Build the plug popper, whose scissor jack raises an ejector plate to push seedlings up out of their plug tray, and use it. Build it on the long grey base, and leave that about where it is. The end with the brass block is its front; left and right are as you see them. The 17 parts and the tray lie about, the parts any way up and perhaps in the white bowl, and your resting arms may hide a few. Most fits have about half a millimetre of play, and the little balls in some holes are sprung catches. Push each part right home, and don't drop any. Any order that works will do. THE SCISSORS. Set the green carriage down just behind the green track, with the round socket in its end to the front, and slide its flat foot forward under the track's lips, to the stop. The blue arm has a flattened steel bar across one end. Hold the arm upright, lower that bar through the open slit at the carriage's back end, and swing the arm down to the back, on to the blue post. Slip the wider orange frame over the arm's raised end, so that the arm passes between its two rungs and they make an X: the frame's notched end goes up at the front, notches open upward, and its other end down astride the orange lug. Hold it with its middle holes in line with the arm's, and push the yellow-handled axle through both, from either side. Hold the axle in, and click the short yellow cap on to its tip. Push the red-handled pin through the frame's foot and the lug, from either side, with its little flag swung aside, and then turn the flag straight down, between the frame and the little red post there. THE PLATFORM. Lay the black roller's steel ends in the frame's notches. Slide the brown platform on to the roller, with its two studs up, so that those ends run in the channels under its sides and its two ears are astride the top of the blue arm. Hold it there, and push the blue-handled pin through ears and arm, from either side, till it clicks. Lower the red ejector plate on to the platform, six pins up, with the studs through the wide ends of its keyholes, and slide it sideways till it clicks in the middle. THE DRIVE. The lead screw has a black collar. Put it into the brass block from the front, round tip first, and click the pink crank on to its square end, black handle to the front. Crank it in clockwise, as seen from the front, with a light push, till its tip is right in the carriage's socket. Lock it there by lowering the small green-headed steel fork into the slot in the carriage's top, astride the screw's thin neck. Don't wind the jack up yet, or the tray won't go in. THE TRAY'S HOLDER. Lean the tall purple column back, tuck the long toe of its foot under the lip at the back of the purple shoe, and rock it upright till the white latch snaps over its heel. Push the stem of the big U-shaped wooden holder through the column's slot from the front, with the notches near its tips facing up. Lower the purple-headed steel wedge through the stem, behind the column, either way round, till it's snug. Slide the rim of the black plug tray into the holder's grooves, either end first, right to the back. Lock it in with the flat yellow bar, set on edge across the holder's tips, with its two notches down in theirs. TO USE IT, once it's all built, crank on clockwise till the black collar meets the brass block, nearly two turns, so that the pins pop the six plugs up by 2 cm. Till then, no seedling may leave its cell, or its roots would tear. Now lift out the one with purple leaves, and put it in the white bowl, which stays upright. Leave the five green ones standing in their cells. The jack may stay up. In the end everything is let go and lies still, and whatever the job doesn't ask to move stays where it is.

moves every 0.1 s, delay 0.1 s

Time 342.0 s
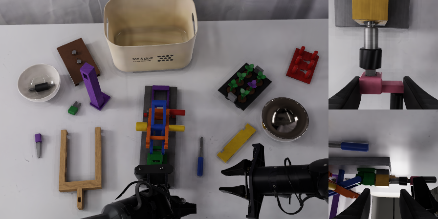C563 R533719315423562515484504401032 L496730302504598521600496499045

L501500508503500499490
L500500506
L500500506
L500499506
L500499505
L500499504500500500490
L500499502497500500490
L500499502497500500490
L500499502
